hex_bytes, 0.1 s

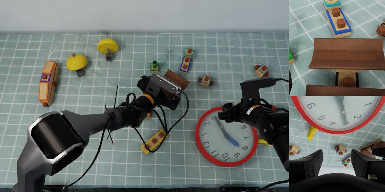R 267 707 273, -8 86 51, -99 1 -16, 53. L 74 786 382, 52 53 67, 80 -3 -59, 98. Camera 852, 0 92 40, 100 0 0

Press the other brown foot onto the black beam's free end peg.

8467CB7DA82B7DD85B7577FB80182A7FB7F47FE000
